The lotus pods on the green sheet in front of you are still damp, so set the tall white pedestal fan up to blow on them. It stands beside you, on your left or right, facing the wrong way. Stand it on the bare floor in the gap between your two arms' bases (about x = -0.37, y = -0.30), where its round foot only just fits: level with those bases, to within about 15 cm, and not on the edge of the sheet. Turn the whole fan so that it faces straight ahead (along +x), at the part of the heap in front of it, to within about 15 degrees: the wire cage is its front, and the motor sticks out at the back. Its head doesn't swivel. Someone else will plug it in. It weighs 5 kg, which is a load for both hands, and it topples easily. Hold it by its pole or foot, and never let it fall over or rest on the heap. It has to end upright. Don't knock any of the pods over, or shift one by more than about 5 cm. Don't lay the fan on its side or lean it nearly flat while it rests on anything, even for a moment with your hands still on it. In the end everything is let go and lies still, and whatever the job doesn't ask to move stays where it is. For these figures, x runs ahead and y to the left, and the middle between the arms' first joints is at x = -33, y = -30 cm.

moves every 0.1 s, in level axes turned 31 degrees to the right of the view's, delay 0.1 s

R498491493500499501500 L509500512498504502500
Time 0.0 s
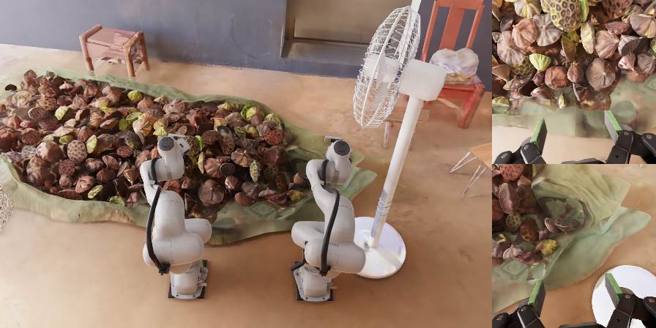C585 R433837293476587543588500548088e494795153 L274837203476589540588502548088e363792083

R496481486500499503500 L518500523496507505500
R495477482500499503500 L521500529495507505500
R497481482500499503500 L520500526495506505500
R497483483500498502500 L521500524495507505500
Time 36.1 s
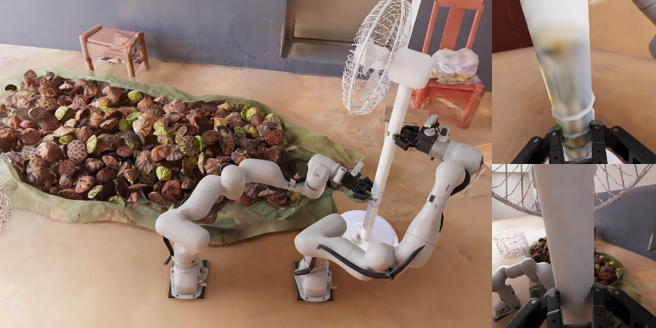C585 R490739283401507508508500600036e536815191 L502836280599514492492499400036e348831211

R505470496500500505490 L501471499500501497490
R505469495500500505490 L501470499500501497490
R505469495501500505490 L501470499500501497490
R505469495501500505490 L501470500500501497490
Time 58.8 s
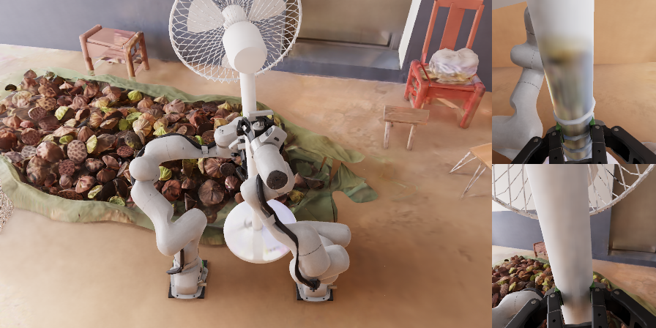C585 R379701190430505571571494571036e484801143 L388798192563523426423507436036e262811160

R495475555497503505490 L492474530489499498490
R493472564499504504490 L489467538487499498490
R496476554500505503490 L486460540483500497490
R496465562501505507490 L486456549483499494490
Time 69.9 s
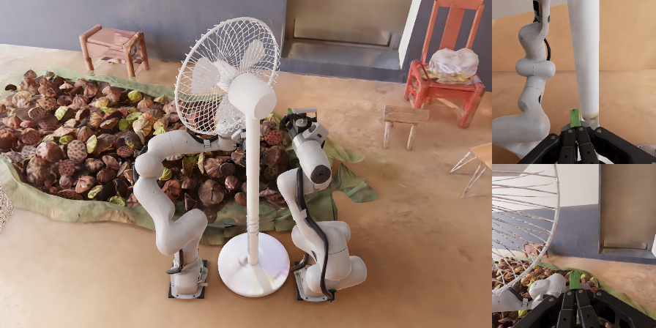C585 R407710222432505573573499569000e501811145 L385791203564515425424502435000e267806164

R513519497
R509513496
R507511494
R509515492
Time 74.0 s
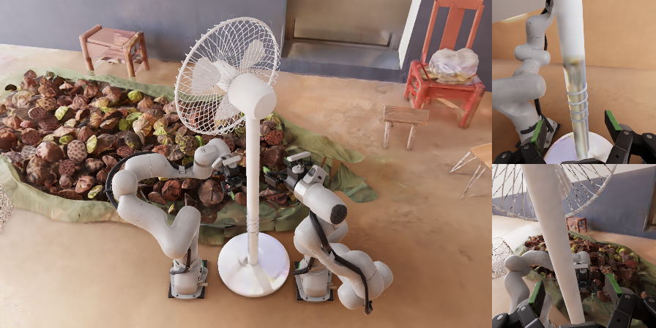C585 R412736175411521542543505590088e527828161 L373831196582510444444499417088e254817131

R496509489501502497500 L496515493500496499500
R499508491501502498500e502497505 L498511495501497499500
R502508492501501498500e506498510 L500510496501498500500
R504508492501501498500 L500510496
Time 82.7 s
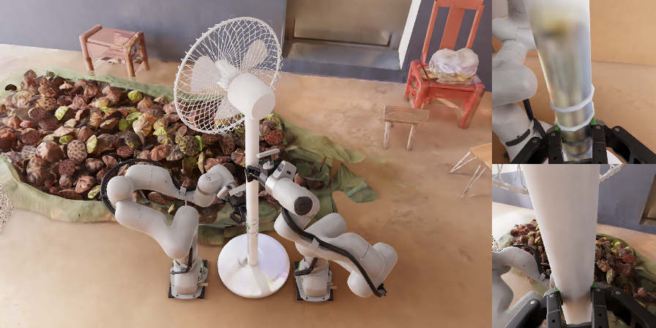C585 R387750182416528547549499587038e528813171 L396843176586513451450500413038e256815124

R500488502 L500491502e502496498
R499487502 L500489502
R500486502 L500488502
R500485502 L500487502
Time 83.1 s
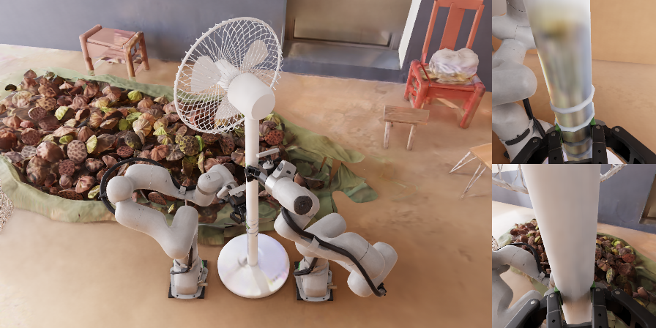C585 R387749181417529547549499587037e527813171 L396843176586514451450500413037e257813123

R500484502 L501486502
R501483502 L501484502
R501482502502500503490 L501483502
R501482502502500503490 L501482502e500500499
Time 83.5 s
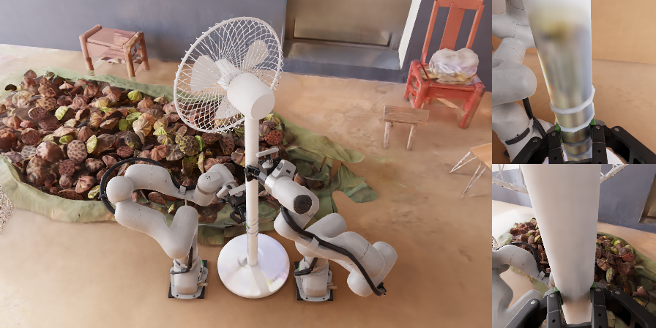C585 R387749182417529547549499587036e527812171 L396843176586515451450499413037e257813123

R501482502502500503490 L500482503499500497490e500499499
R501482502 L500482503499499497490
R501481501502500503490 L500481502498500497490
R501481500502500503490 L500480502498500497490
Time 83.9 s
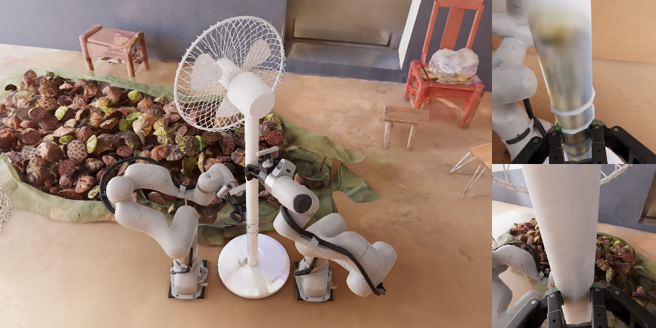C585 R387749182417529547549499587036e527812171 L396842176586515451451499413036e258812123

R502480500502500503490 L500480502498500496490
R503481500502499503490 L499481502498500496490
R503481500502499503490 L499481502498500496490
R504482500502499503490 L498482502498500496490
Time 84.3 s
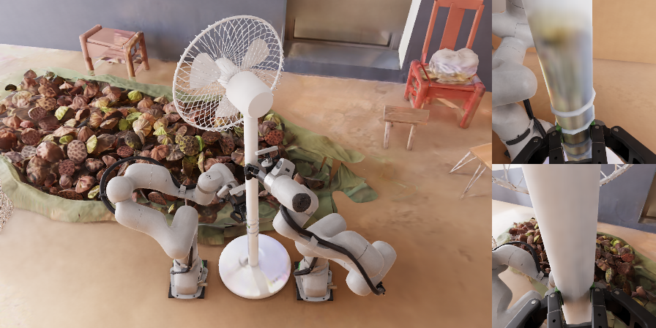C585 R386748182417530547549499587036e526811170 L397842176586515451450499413036e258812123

R504482500502499504490 L498482502498500496490
R503483500501500503490 L498483502498500497490
R503483500501500503490 L498484502499500497490
R500500500500500500490 L500500500500500500490
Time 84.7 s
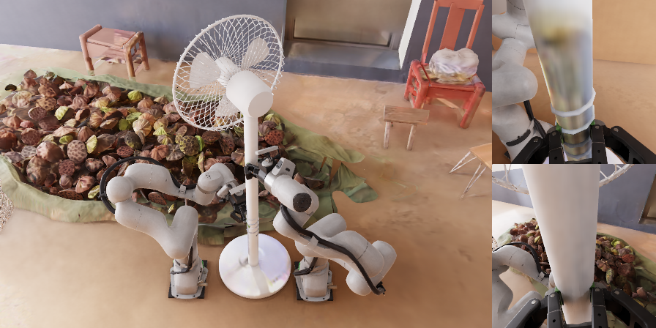C585 R386748182417530547549499587036e526811170 L397841176586515451450499413036e257812123

R500500500 L500500500
R500504500 L500504500
R500504500 L500509501
R499504501 L499509501
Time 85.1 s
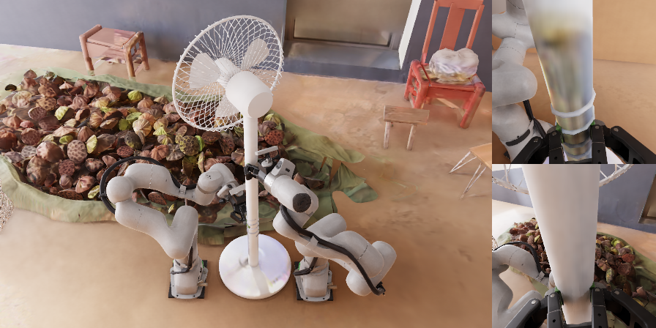C585 R387748182417529547549499587036e526812170 L397841176586514451450499413036e257812123

R499504501 L499509501
R498504501 L499509501
R498504501 L499509501
R498503501 L498508501
R498501501 L498506501
R498499501 L498504501
R498498501 L498503501
R499496501500500501490 L498501501
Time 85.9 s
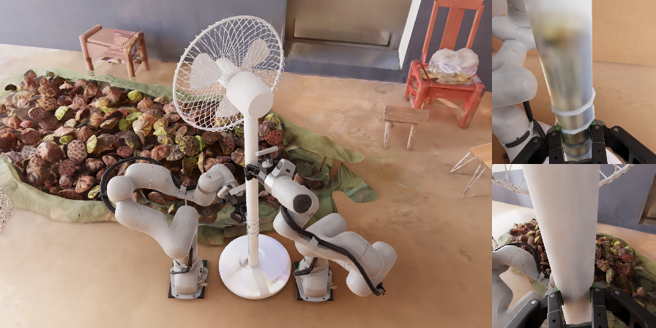C585 R386748182417529547549499587036e526812170 L397841176586514451450499413036e257812123

R500494500 L499499501500500500490
R500492500 L499498501
R500491500 L499496501e503496496
R501489500501500502490 L499494501e503496496
R501487500 L499492502499499499490
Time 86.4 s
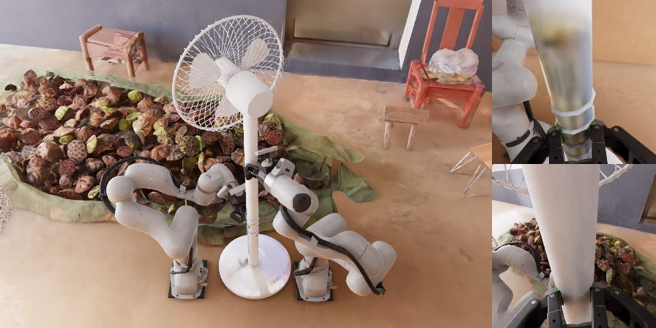C585 R386748182417529547549499587036e526811170 L397841176586514451450499413036e258811123

R502485499501500503490 L499490502
R502484499501500503490 L499489502
R503482499501500503490 L499487502499499497490
R503480499502500504490 L499485502499499497490
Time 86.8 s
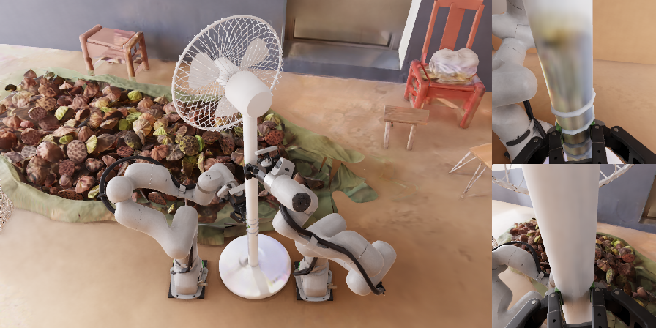C585 R386748182417530547549499587036e526811170 L396841176586515451450499413036e258810122

R504479499502500504490 L499484502498500497490e500500497
R505478500502500504490 L499483502498500497490e501499497
R505479500502500504490 L498484502498500497490
R505479500502500504490 L498484502499499497490
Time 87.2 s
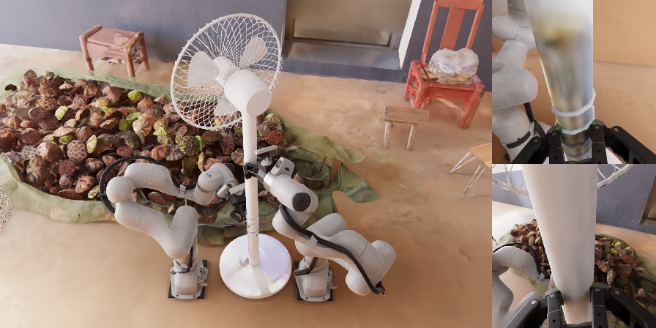C585 R386746182416529547549499587036e525811170 L397839176586513451450499413036e259810122

R505479498502501504490 L498484501499501497490
R507478497502503504490 L499483499498502496490
R508478496502504504490 L500483497498504496490
R508480496502505504490 L501485496498504497490e500498508
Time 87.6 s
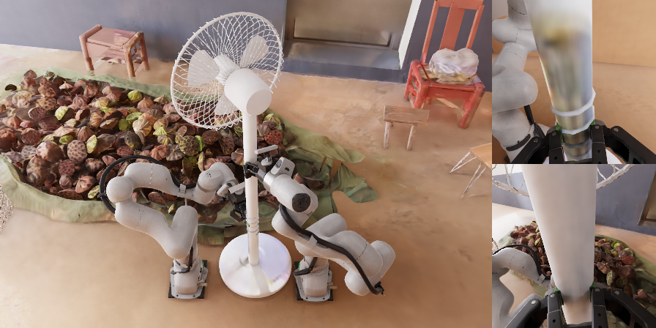C585 R386744181417527549551499586036e525810169 L397838175585512449448500414036e259809123

R508481496502505504490 L501486497499504497490e501496509
R509481495502505504490 L500487497498504497490
R510482495502506503490 L501487497498505497490
R511482494502506503490 L501488496498506498490
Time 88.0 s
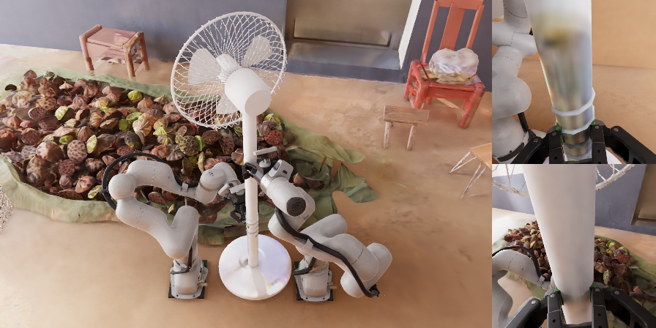C585 R387743179420527554556500583036e522811165 L398837172582511443443500418036e259807127

R511484494502506503490 L502489496499506498490
R510484494502506503490 L501490496499506498490
R510484493502506503490 L501490495499506498490
R510484493502507503490 L501489495498506498490
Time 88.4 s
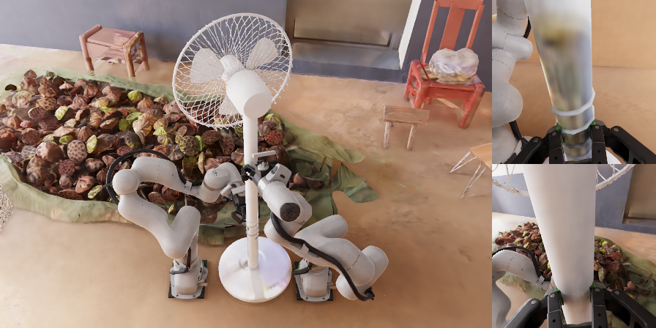C585 R390743176425527561563500578036e520812160 L399837169576511436436500423036e260806133

R510484493503507503490 L501489495498507498490
R510484493503507503490 L502489495498507498490e505493516
R510484493503508503490 L502489496498507498490e506493516
R511483493502507503490 L502489495498506498490
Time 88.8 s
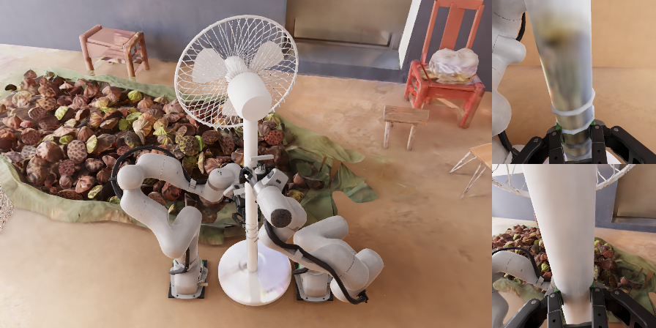C585 R392744174432527568570499571036e516813156 L401837166570511429429500430036e262804140

R511483493502507503490 L502489495498506498490
R510484493502507503490 L502489495498506498490
R510484493503507502490 L502490496498506499490
R510484493503507502490 L502489496498506499490
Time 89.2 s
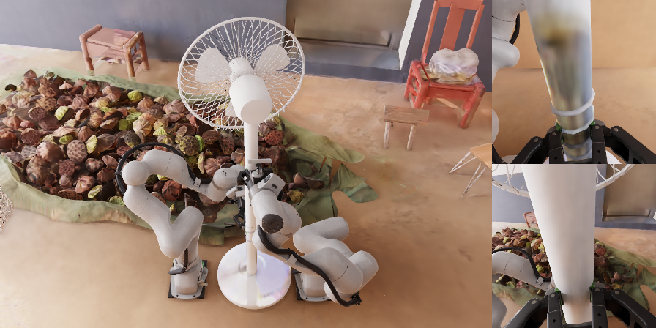C585 R394743171438527574577500564036e512813152 L402837162563511423422500437036e264802146

R510484493503507502490 L502489497498506499490
R510484494503507503490 L501490496498506499490
R509485494503507503490 L501490496498506498490
R508484494503506502490 L501489497498505498490
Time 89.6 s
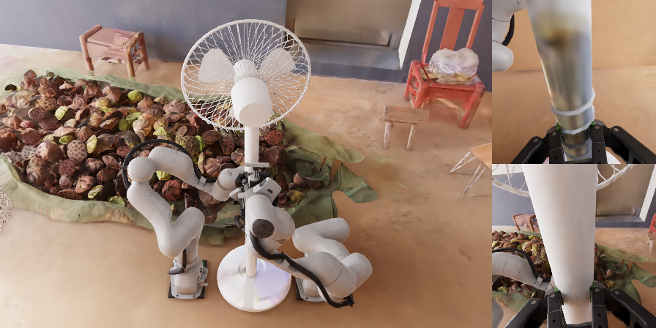C585 R396743168445526579582499557036e507813148 L403837159556511418417500444036e267800152

R508484494503506502490 L502489497498505498490
R509484495503505502490 L502489498498505499490
R509484496502505502490 L501489498498504499490
R508484496502504502490 L501490499498504499490
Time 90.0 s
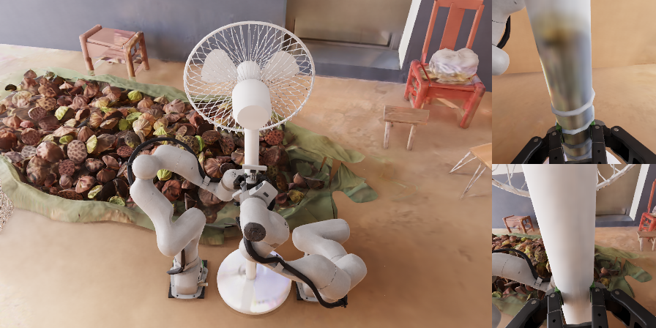C585 R398743166451527583586499551036e503813145 L404836157550511414414500450036e269799157

R507484495503504502490 L500489498497504499490
R506485496503504502490 L500490499497504499490
R505485497503502502490 L500490501498502499490
R504484499503501502490 L499490503
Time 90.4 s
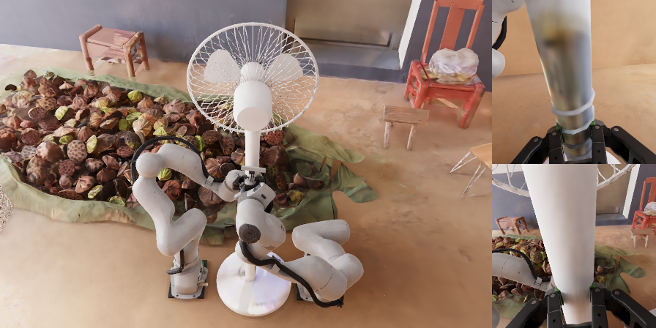C585 R399743165455527585588499547036e501813144 L405837155546511412411500454036e271799160

R503484500503500502490 L498489504
R503484500503500502490 L498489503
R504484499503500503490 L499489503
R504485499503500502490 L499490502
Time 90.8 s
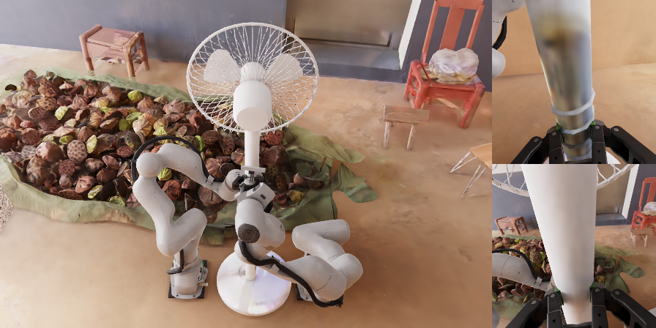C585 R399743165455527585588499547036e501813144 L405836156546511412411500454036e271799160

R504486500503500502490 L500491501
R503488500503500502490 L500493501
R503489501 L500494501
R503489501 L500494501
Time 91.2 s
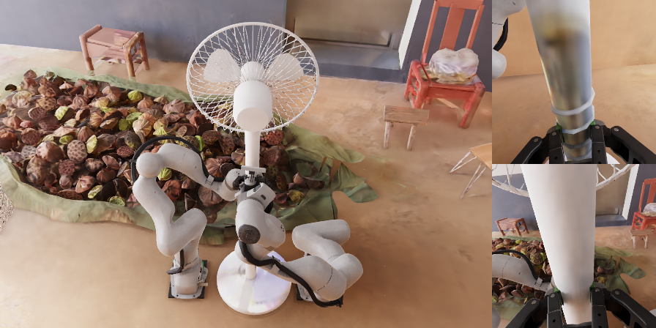C585 R399742165454526585588499547036e501813144 L405835156546510412411500454036e271799160

R503490501 L500495501
R503491501 L500496500
R502492500 L500497500
R502493500 L500498500
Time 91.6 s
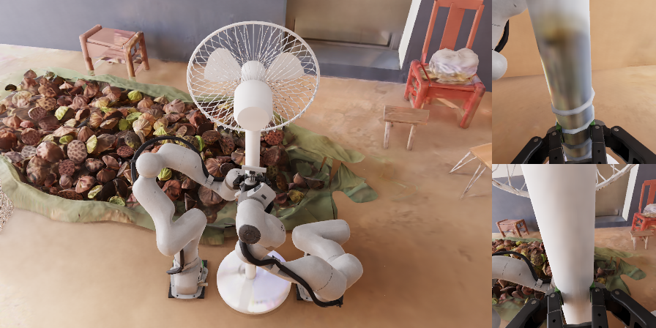C585 R399741165454525585588500547036e501813144 L405834156546509412411500454036e270799160

R502493500 L500498500
R502493500 L500498500
R502493500
R502493500
R502493500
R502493500
R502493500
R502493500
R502493500
R501495500 L499500500
R501497500 L499502500
R500501500 L498506500
R500504500 L498509499
R501506500 L498510499
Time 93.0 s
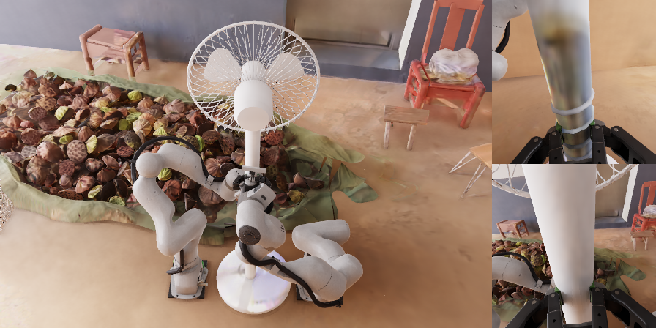C585 R399742165454524586588500547036e501814144 L404835156546509412411500454036e270799161

R501505500 L499510500
R501505500 L500510500
R501506500 L499511500
R501506500 L499511499
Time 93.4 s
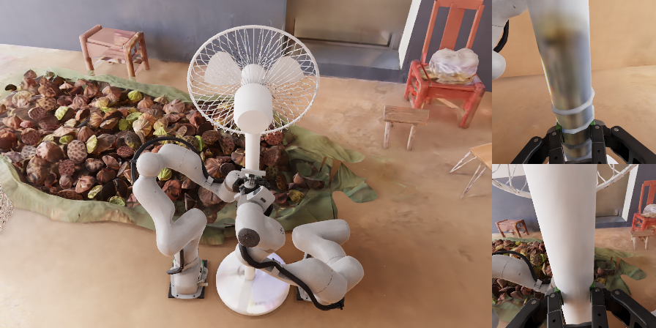C585 R399745165454524586588499547036e503816143 L404839155546509412411500454036e271799161

R501505500 L499510499
R501504500 L499508500
R501503500 L499508500
R501503500 L499507500
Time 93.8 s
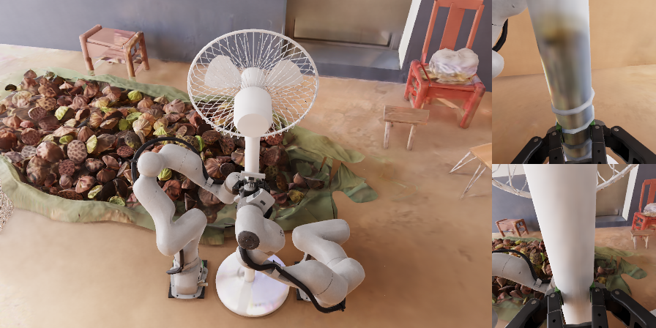C585 R399748164454524586588499547036e504818143 L404841155546509412411500454036e271799162

R501503500 L499508500
R500505500 L498510500
R500506500 L498511500
R499506501 L497511500
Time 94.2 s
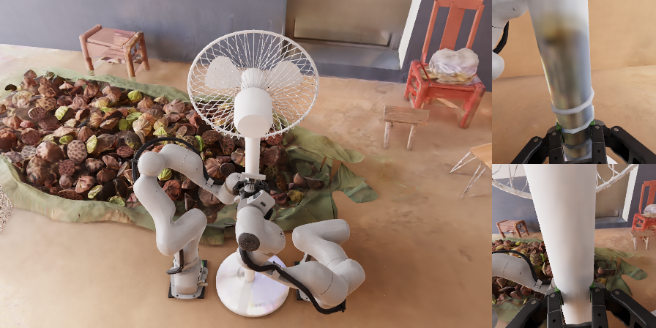C585 R399748164454523586588500547036e505819143 L404841155546507412411500454036e271799162

R499506501e504497504 L497511500
R499506501e504497504 L497511500
R499506501 L497511500
R499506501 L497511500
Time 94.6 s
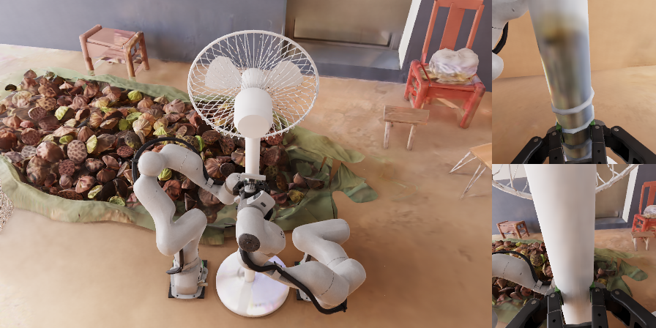C585 R399748164454522586588500547036e505818144 L404841155546507412411500453036e271799162

R499506500 L497511499
R499506500 L497511499
R499506500 L497511499
R499506500 L497511499
R499506500 L497511499
R499506500 L497511499
R499506500 L497511499
R499506500 L497511499
R499506500498500499540 L497511499502500501540
R499506500498500499540 L497511499502500501540
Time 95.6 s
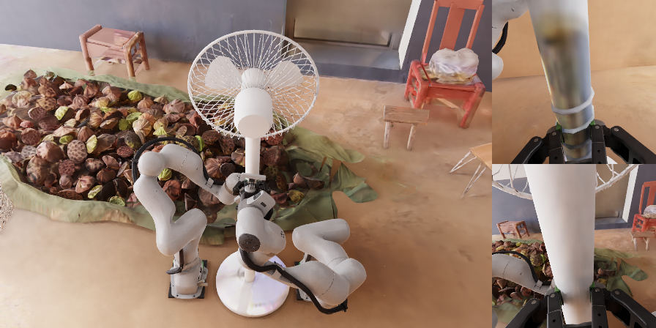C585 R399748164454522586588500547036e505818144 L404841155546507412411500453036e271799162

R499506500499500499540 L497511499502500501540
R502502501500501499540 L499513497502500502540
R503501501500501500534 L501510497501500501534
R502501501500500500524 L500506499501500500525
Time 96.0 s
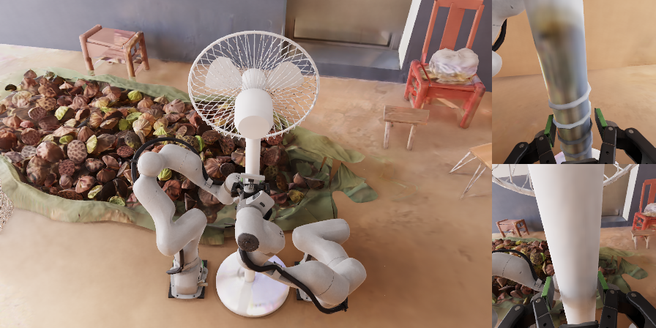C585 R399750164454524586588500547074e505818144 L403843155547508412412500453071e271799162

R501500500500500500514 L500503499501501500516
R500500501500500500505 L500502499501500501507
hold
hold
